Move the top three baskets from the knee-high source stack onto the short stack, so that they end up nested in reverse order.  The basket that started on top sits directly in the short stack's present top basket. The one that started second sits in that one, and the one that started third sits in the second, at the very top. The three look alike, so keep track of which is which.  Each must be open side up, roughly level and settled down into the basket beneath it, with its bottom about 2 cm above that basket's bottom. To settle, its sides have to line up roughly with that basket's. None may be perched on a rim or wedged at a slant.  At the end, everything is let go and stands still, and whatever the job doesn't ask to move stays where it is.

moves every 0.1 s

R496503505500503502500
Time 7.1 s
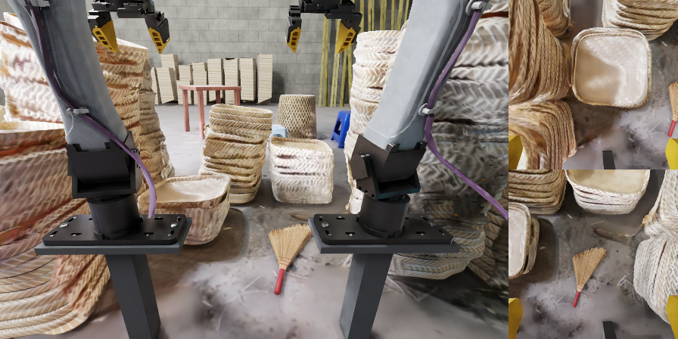C522 R537484399500589546600500500093 L435484398499589546600502498093

R492505511500506505500
R485510520499512509495
R479513528499517513495
R473515533500521516493
R471513535501523518495
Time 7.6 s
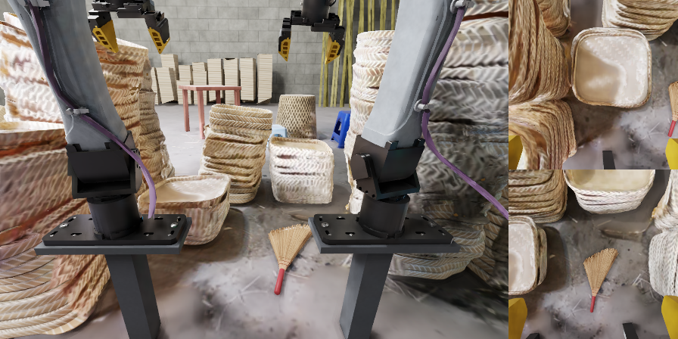C522 R532489407499590544598508484086 L435484398499589546600502498093

R470511536501524519494
R469511537501525520500
R468508538502525520494
R467504539504525521495
R468501539505525521493
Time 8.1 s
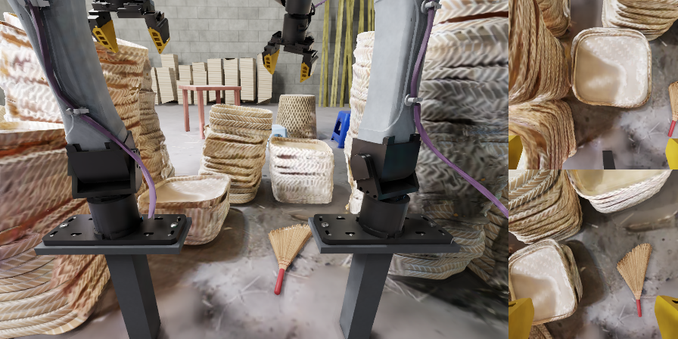C522 R523498420495590542587525457076 L435484398499589546600502498093

R468502539504526521500
R467503539503526521494
R466504539503525521500
R467505539503525521494
R467504539503525521495
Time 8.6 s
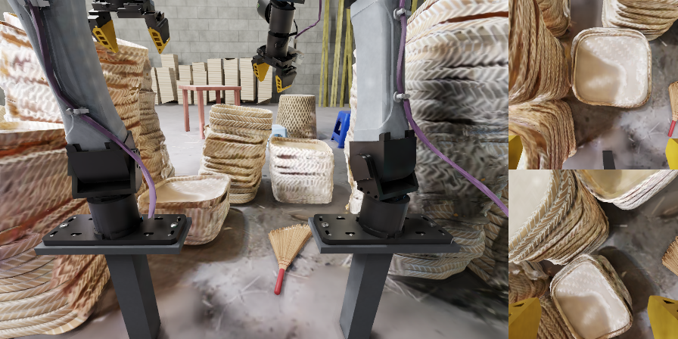C522 R513504433491589545564540435067 L435484398499589546600502498093

R467504539503525521493
R467504539502525521500
R467505538502525520494
R467506538502525520500
R468507536501524520494
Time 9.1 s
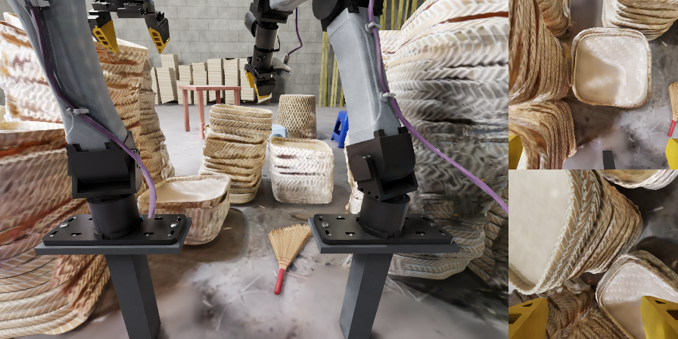C522 R502510447487586549534551421057 L435484398499589546600502498093

R471506533501522518500
R477502527501518515500
R480501521501516513500
R482500518501514511500
R483500516501512510500
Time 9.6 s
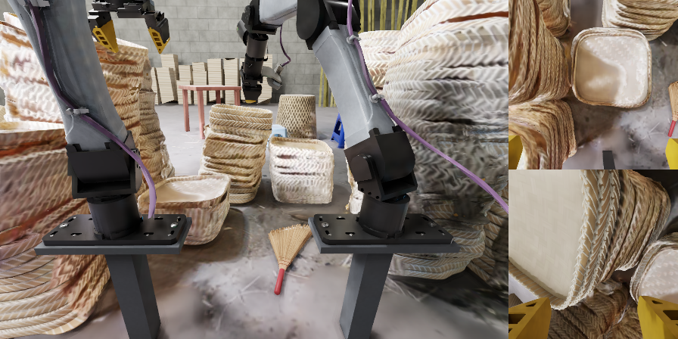C522 R496513456484584552509554416055 L435484398499589546600502498093

R485502515501510508500
R488502512501509507500
R490500509501506505500
R490499509501506505494
R489499509502506504494
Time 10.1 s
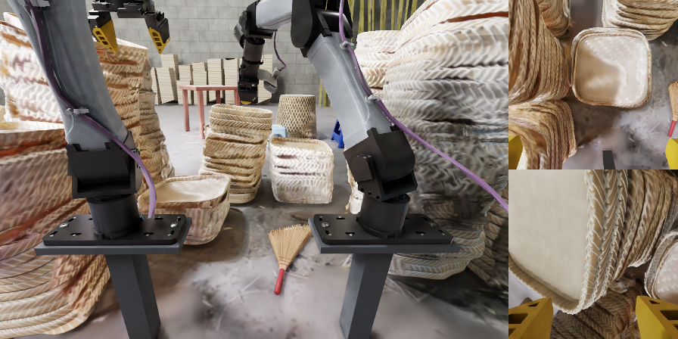C522 R493515460483583554499554416050 L435484398499589546600502498093

R489501510501506504500
R489503509501506504500
R492502507501505503500
R495501504500504502500
R496499504501503501500
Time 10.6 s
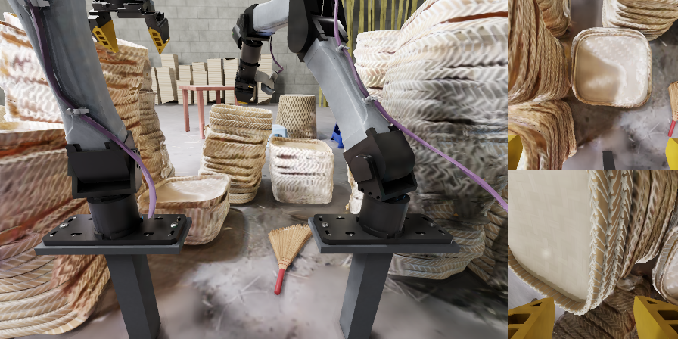C522 R491515462483582554494554416049 L435484398499589546600502498093

R496499504
R496500502
R496500502
R497501502
hold
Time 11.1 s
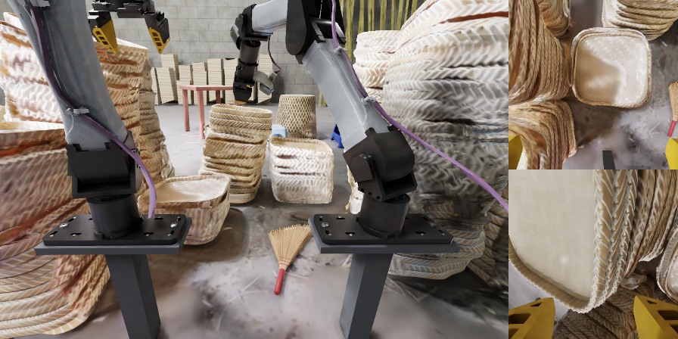C522 R490515462483581555493555417049 L435484398499589546600502498093

hold
hold
hold
hold
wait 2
R500506502498499500500
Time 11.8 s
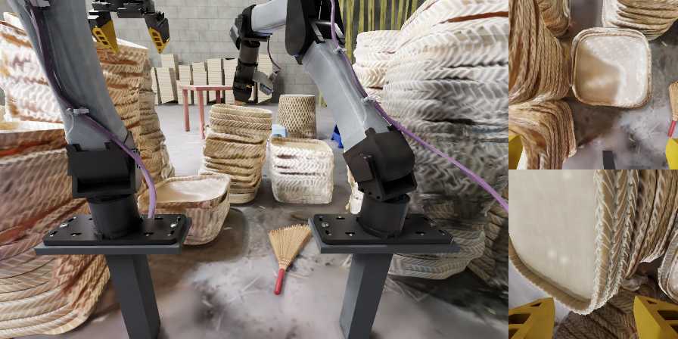C522 R490515463483581556492555417049 L435484398499589546600502498093

R499512505
R499518508497499500495
R500523508497499500495
R500520509498499500491
R499516509499499501493
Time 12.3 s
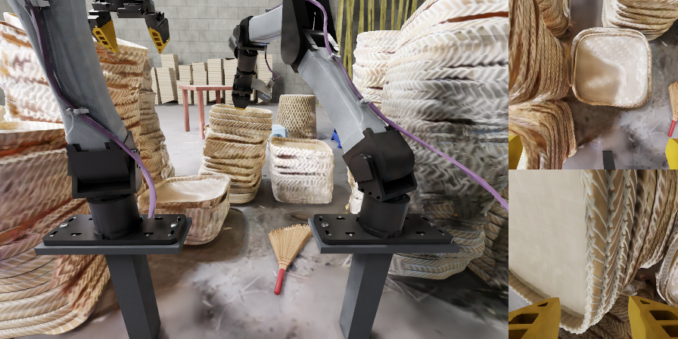C522 R489522465485583553493553415040 L435484398499589546600502498093

R498509508
R498506509501499502494
R498503510502499502494
R498502510502499502500
R498504510502499502494
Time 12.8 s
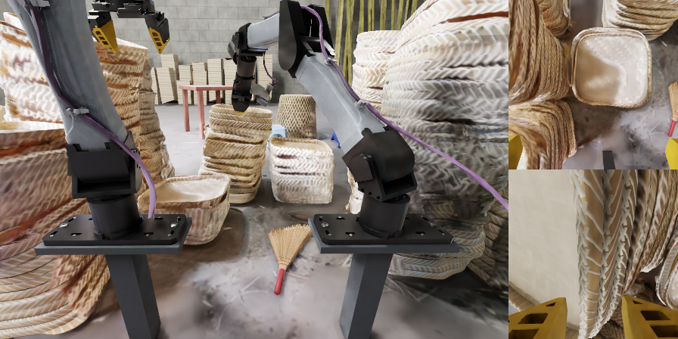C522 R488526467485584553493552415031 L435484398499589546600502498093

R498505510502499502494
R499504509502499502494
R499502509502499502500
R500500508502499502500
R500499508502499502500
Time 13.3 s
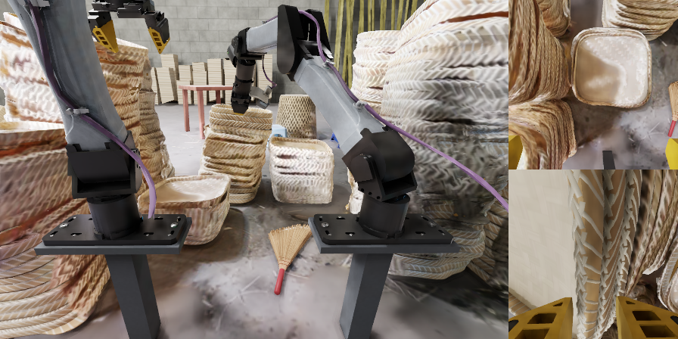C522 R488528468485584553493552415025 L435484398499589546600502498093

R500500507
R501499506
R501499505
R501499505
R501499505
R501499505
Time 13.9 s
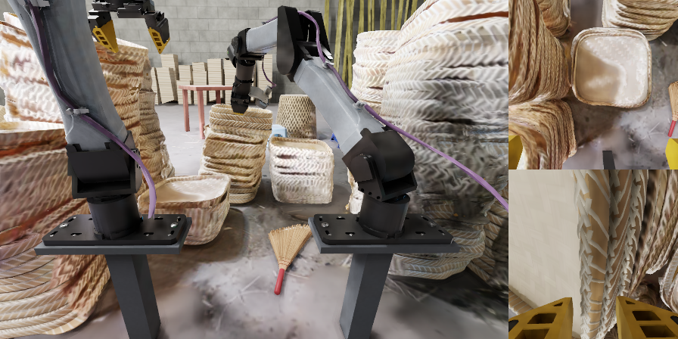C522 R487528469484583554493553416025 L435484398499589546600502498093

R502500504
R502501502
hold
hold
hold
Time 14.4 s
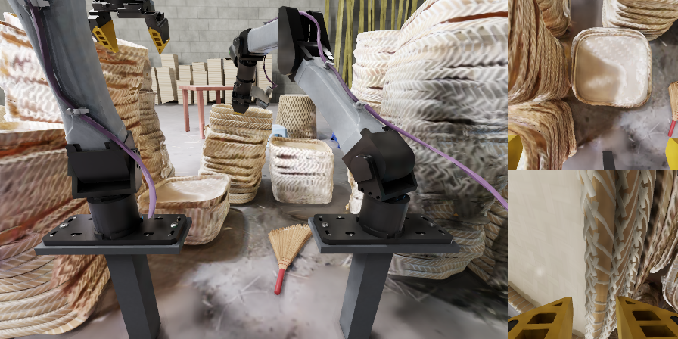C522 R488527470483582554492554416025 L435484398499589546600502498093

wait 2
R500502499
R500502499
R500502499
R500502499
R501502499499500500495
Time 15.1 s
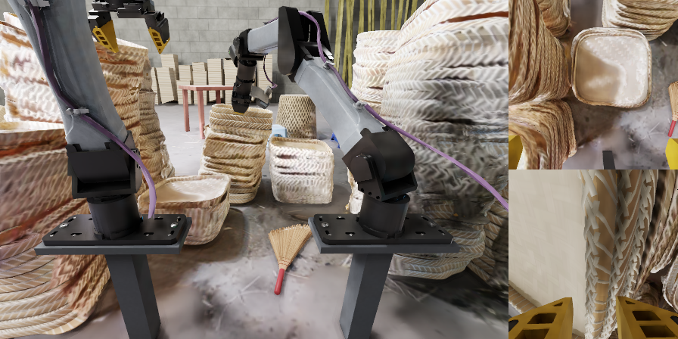C522 R488527470483582554493554416024 L435484398499589546600502498093

R500502499499500500495
R501502499
hold
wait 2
R501501499499500500495
R501501499499500500495
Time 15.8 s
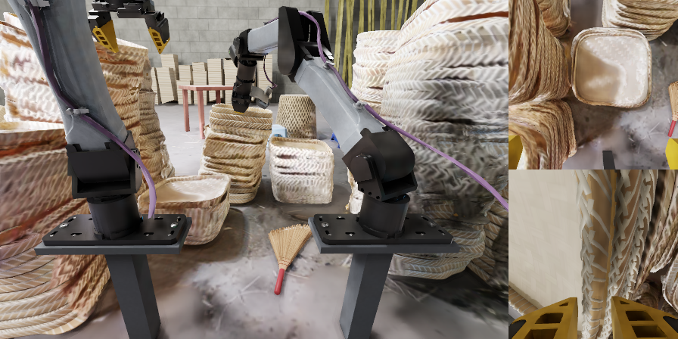C522 R488527470482582554493554416017 L435484398499589546600502498093

hold
hold
hold
hold
R500501499500500499485
R500500499500500499485
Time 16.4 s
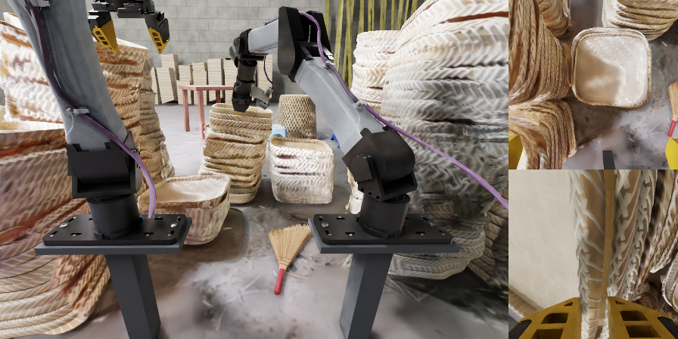C522 R488528470482582554492553416013 L435484398499589546600502498093

R501492498501500500489
R501485497502500500489
R502475495503500501489
R502464494505500502490
R503459493505500502490
R503454492506500502490
R502454493506500502490
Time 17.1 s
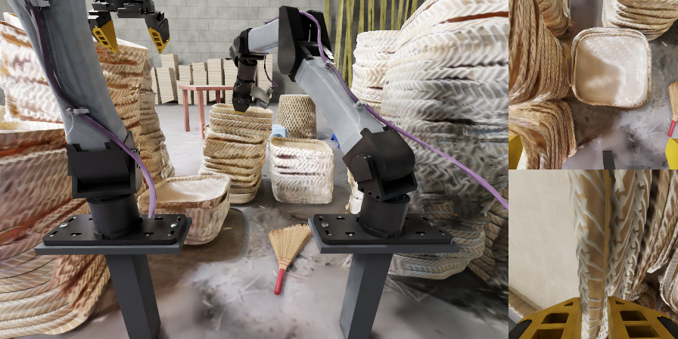C522 R488527469483583553493552415013 L435484398499589546600502498093

R502454494507500503490
R501455496508500503490
R500455498508500503490
R500456498508500503490
R499456499509500504490
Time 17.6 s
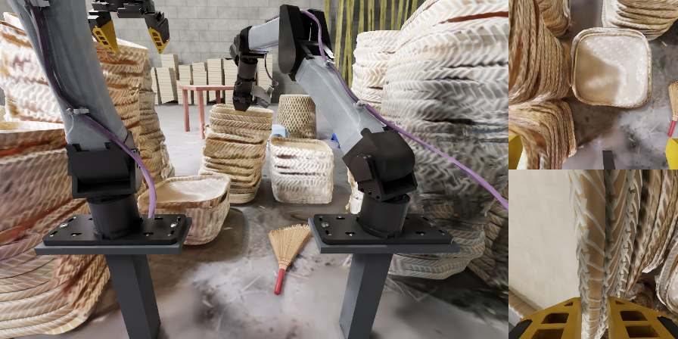C522 R489526468483584552493551415013 L435484398499589546600502498093

R499457500509500504490
R499462501508500503490
R498477502506500502490
R498493503
R498503503
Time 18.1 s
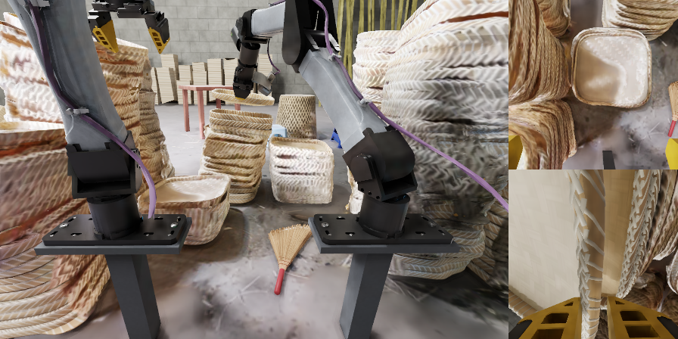C522 R489515467481580557491557418013 L435484398499589546600502498093

R498504503
R498504503
R499504503
R500504503
R500505502
R500506501
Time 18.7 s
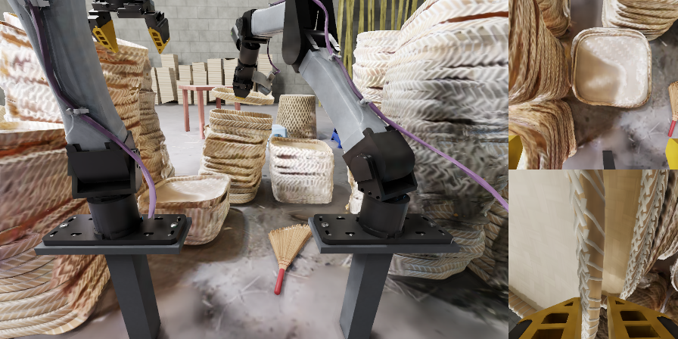C522 R489514468481578559491558419013 L435484398499589546600502498093

R501506500
R501507500
R500506500
R500504500
R500503500
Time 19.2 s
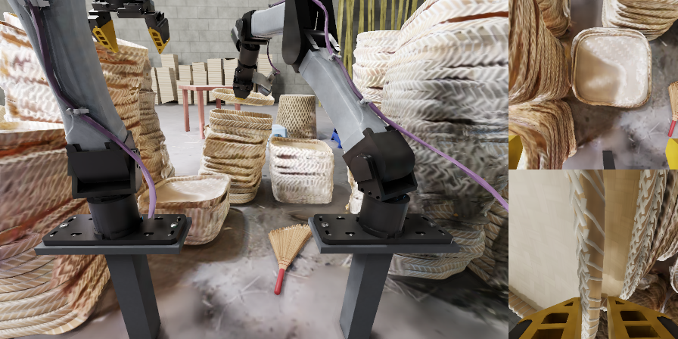C522 R489515468481579559491558419013 L435484398499589546600502498093

R500503500
R500503500
R500503500
R500503500
R500502500
R500503500
R500502500
R499502500
R500502500
R511504498499500500490
R522505496498501500490
R534503492497501500490
R544484492501502502490
R543465494505502504490
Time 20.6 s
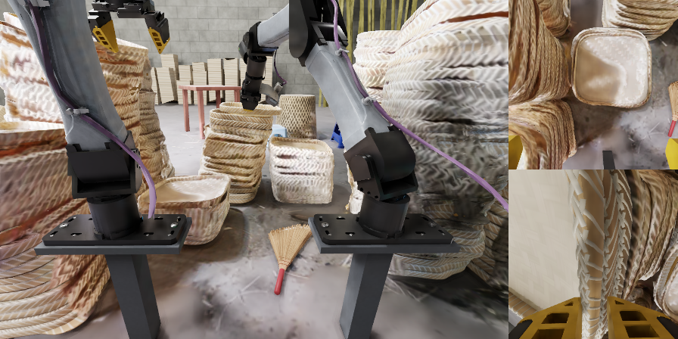C522 R498525465485584553492552415012 L435484398499589546600502498093

R546471490503502503490
R542478492503501503490
R540483489502499503490
R524480492503498504490
R525476493504498504490
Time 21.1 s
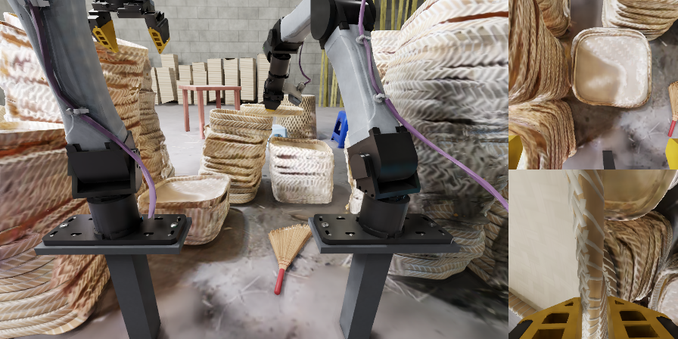C522 R516525462489585551489550414012 L435485398499589546600502498093

R528478492503499504490
R535481488502499503490
R528479492503499503490
R529479491503499503490
R529481490503499503490
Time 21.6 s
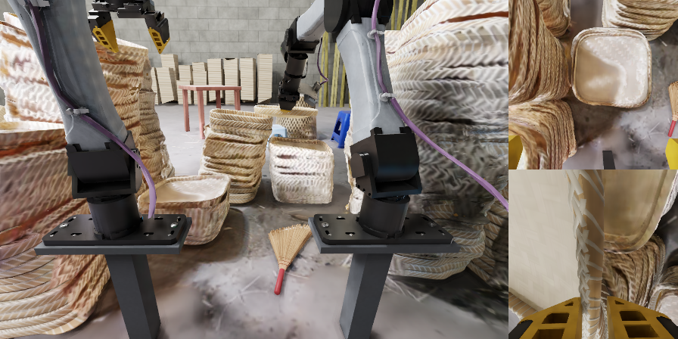C522 R530526460490586550488549414012 L435485398499589546600502498093

R534483487502499503490
R526481490502499503490
R528484490502499503490
R528488488501498502490
R529491486501498503490
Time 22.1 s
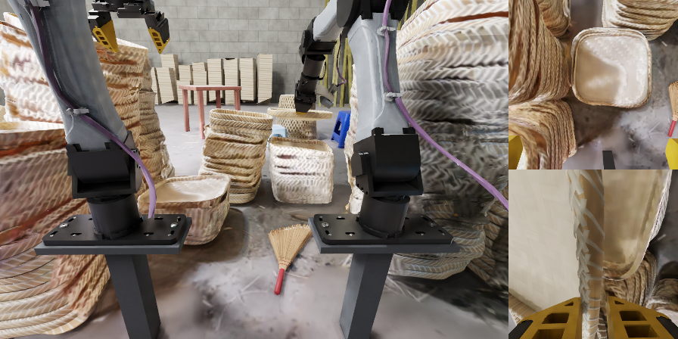C522 R543528457492588547486546412012 L435485398499589546600502498093

R529499488502499502490
R524507490502499503490
R509516494503498503490
R498522498504498503490
R494510502505498503490
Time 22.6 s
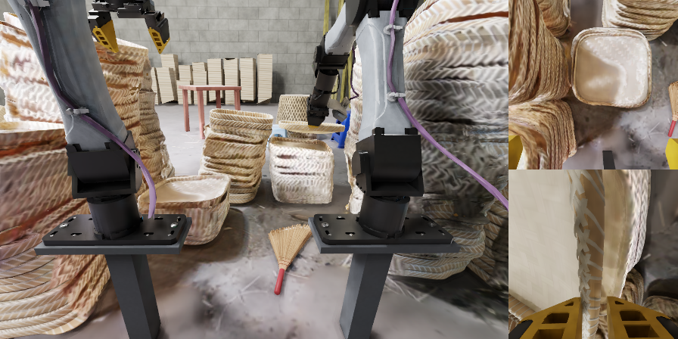C522 R552539452494590544485542411012 L435485398499589546600502498093

R492510505506498503490
R491513508506499503490
R491514505504499503490
R489517503502499503490
R487519504502499504490
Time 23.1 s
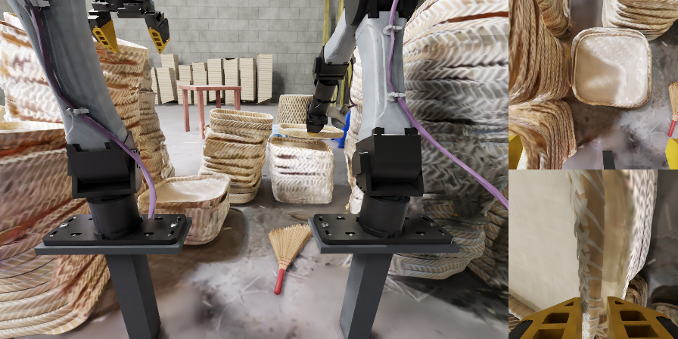C522 R552545453494588548485547413012 L435485398499589546600502498093

R486520502501499504490
R486520500500499504490
R487516501500499504490
R488513501501500504490
R489509501500500504490
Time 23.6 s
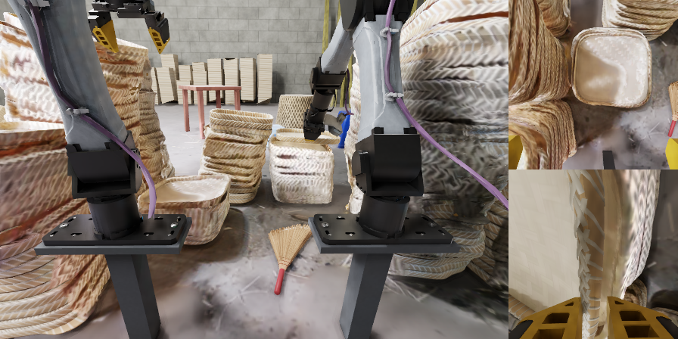C522 R550551454493587548486547413012 L435485398499589546600502498093

R489510500500500504490
R489511500500500504490
R489512499499500504490
R489512498499500504490
R490510498499501504490
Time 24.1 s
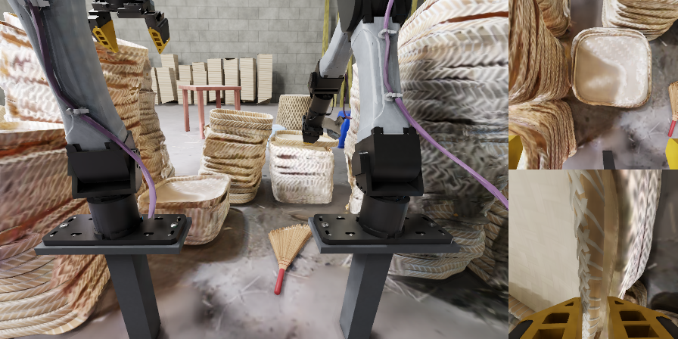C522 R550553454493587549487548413012 L435485398499589546600502498093

R491507498499501504490
R491504499499501503515
R492503500499500503515
R492503499499500503512
R493505497498501503500
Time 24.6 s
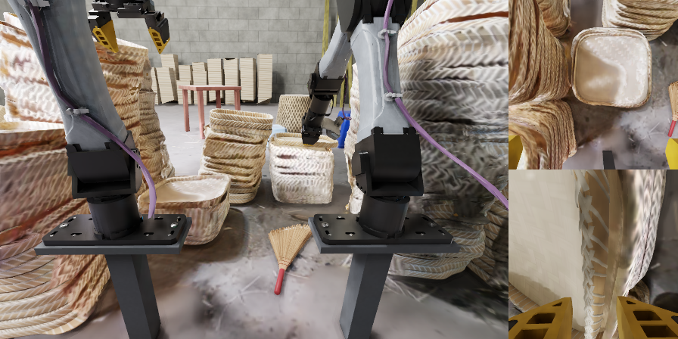C522 R549553455493586550487549414025 L435485398499589546600502498093

R493505497497501503500
R493506496497501503500
R493506496497501503500
R493505496497500503500
R495504496497500503500
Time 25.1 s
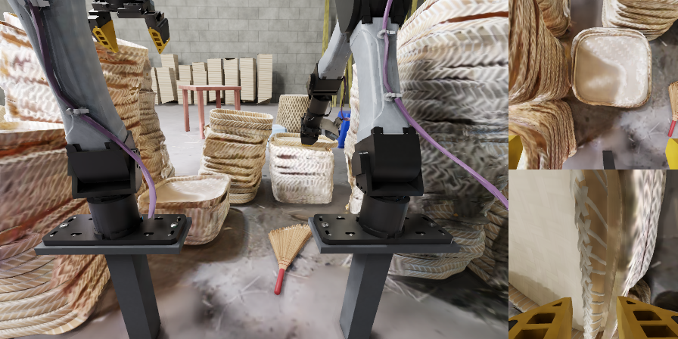C522 R548554455492586550486549414025 L435485398499589546600502498093

R497503496497500502500
R498502497
R498501497
R498500498
hold
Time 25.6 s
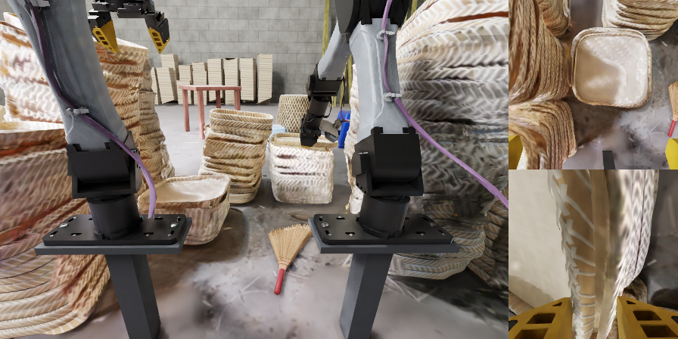C522 R548555454491587548485546413025 L435485398499589546600502498093

R499498501
R500498501
R500498502
hold
hold
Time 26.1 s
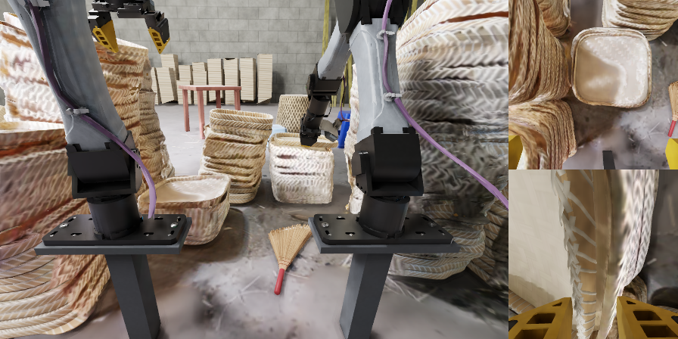C522 R548554454491587548485546413025 L435485398499589546600502498093

hold
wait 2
R501500502498499499500
R501499503496498499500
R502501505494498498500
R502504504492497497500
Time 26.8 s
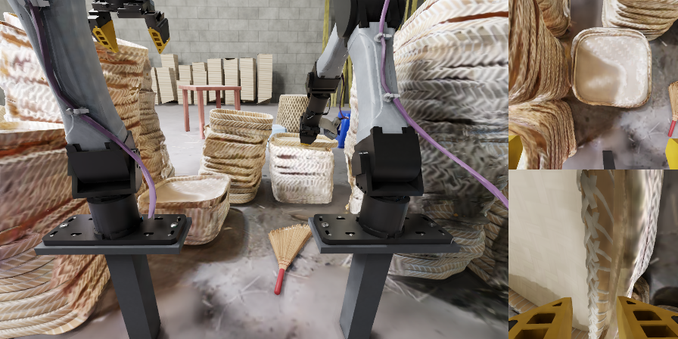C522 R548554457491588546485544412025 L435485398499589546600502498093

R503508500492497497500
R503509498493497497500
R503507496495497498494
R503505496496498498494
R503502496498498498500
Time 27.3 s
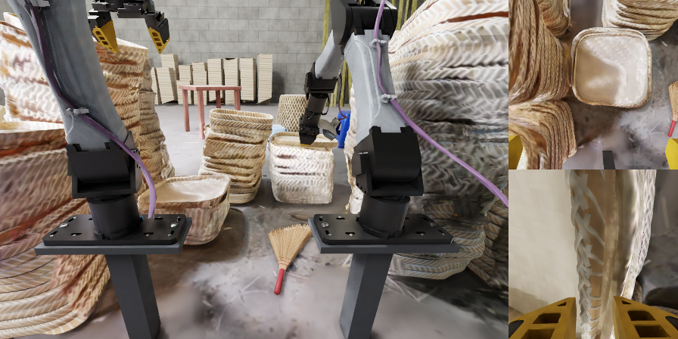C522 R548556457491591540487539409020 L435485398499589546600502498093

R503501498
R503501498
R503501498
R503501498499499499495
R502501499500500499495
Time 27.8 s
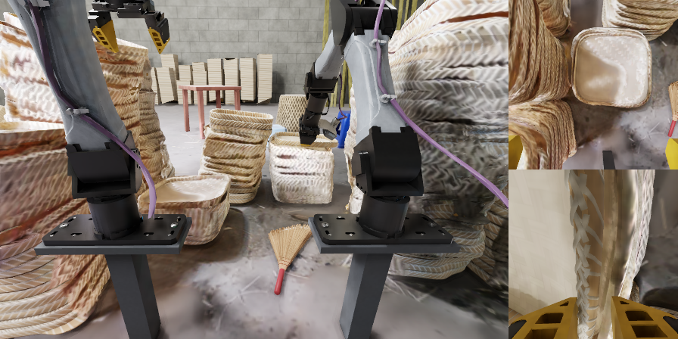C522 R548556457491592539489538408017 L435485398499589546600502498093

R502501499
R502500500
hold
hold
R501500500500500500485
R501500500500500500485
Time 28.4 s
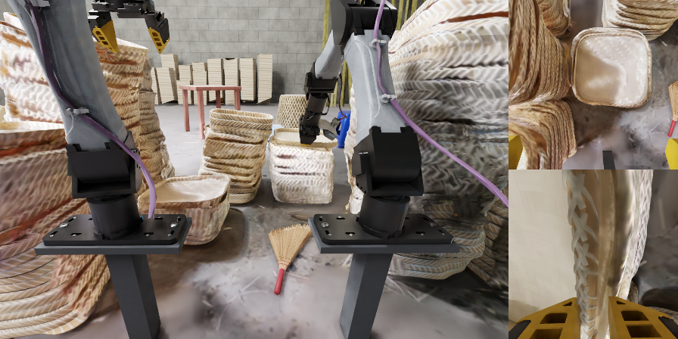C522 R548556457491592539489538408013 L435485398499589546600502498093

R501500500500500500488
R500500501500500500490
R500500501501500500491
R500500501501500500491
R499497500
R499493500
R496494498500501501491
R495494496501501502491
R495494496
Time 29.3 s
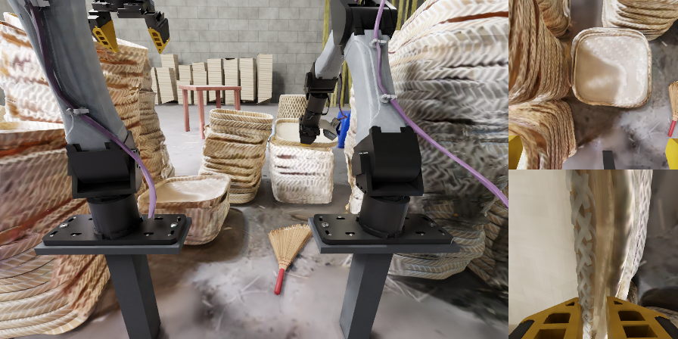C522 R548556457491592538489537408011 L435485398499589546600502498093

R493495495501501503491
R491494494501501504491
R491494494501501504491
R492493494500501503491
R493493494
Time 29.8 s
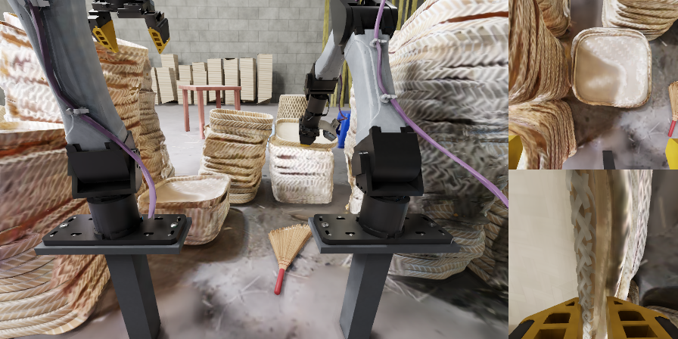C522 R547556456490591539488538408011 L435485398499589546600502498093

R493493494
R493493494
R493493494
R493494495
R494493497
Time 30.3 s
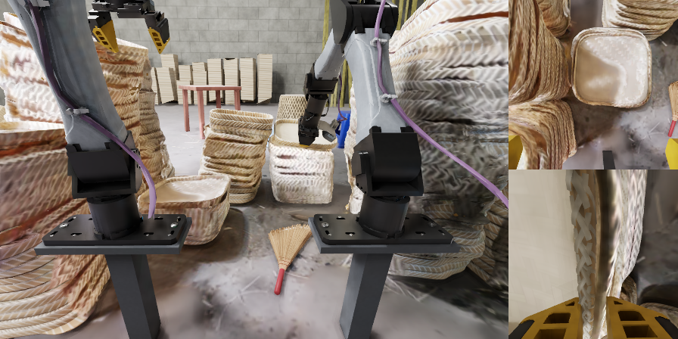C522 R546557455489592538487537408011 L435485398499589546600502498093

R497493499
R499494500
R499494501
R499495502
R499495503
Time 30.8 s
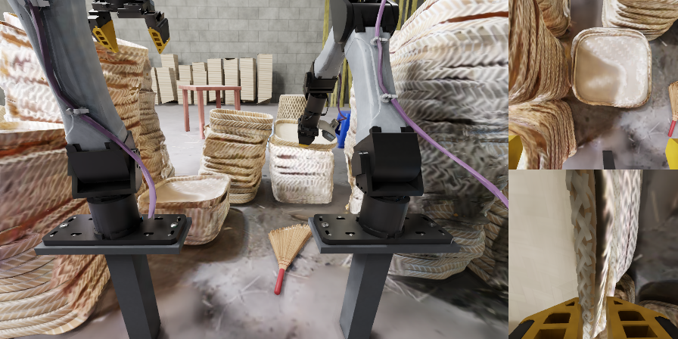C522 R546556454489592537486536408011 L435485398499589546600502498093

R499496504
R500496504
R500497504
R500497503
R500497503
R499497503
R500497503
R500498503
R500498503
R500498503
R500498503
R500498503
R500498503
R500498503
R500498503
R500498503
R500499503
R499497503498499500491
R499496504495499501491
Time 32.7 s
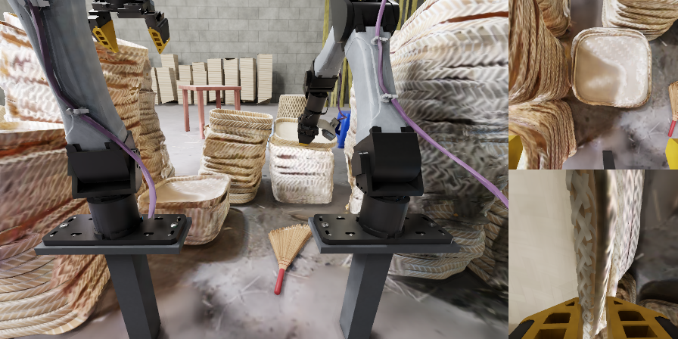C522 R546554455489592539486537408011 L435485398499589546600502498093

R499496503489498501491
R499506497482498502491
R500523488476497502491
R501539476470497501491
R503545469469498501491
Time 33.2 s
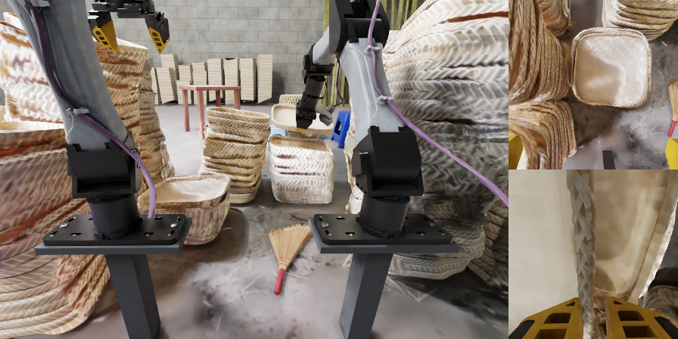C522 R544544464485592536487534407010 L435485398499589546600502498093

R504544468471498500491
R505542467475499500492
R505541468478499499492
R505540469480499499492
R506539473482499499493
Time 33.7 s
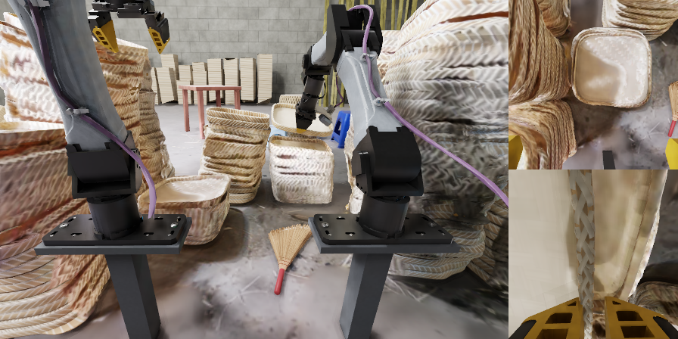C522 R544545462484595528488526404009 L435485398499589546600502498093

R506538475483499499493
R506539475483499499493
R505537475483499498493
R505534475484500497493
R505531475485500496493
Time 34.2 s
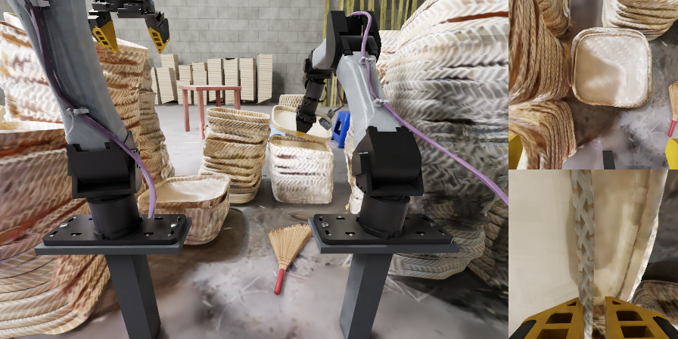C522 R544549462481595524488522403009 L435485398499589546600502498093

R504525476487500496493
R503516480490500497493
R499503489496501499493
R498503489495501500493
R498503490496501500493
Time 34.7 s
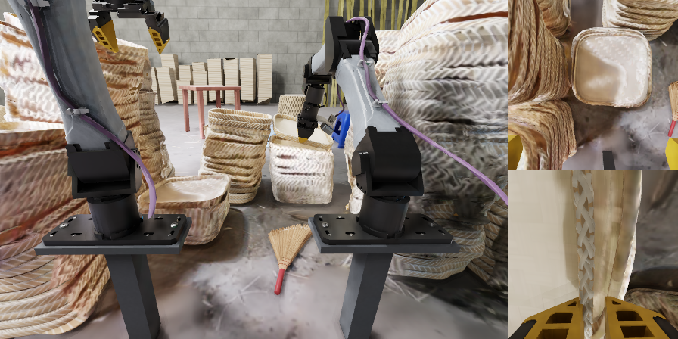C522 R545553459484597518489516402009 L435485398499589546600502498093

R498503490496501500493
R498503490496501500493
R498503489496501500493
R498503490496501500493
R498503489496501500493
R498503490496501500493
R498503490496501500493
R500496493497501500493
R502490496
R504488494496501499493
R506488495495501498493
R506490498496501496493
R504488502497503495493
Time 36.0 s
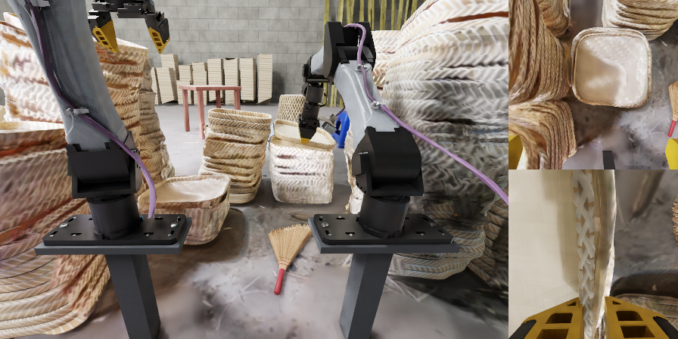C522 R547554455489599508492507401009 L435485398499589546600502498093

R503492502498503494493
R502494503499504495493
R502495503499504495493
R502494504500505497493
R501495504500506497493
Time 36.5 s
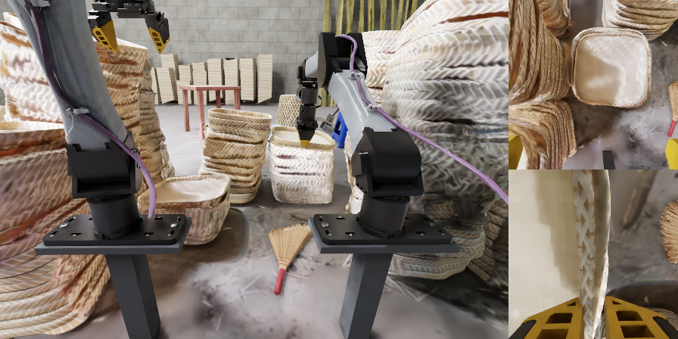C522 R547556454497600502495502400009 L435485398499589546600502498093

R500495504500506497493
R500496504501506498493
R500496504501506498493
R500496503502505498493
R500495503502505498493
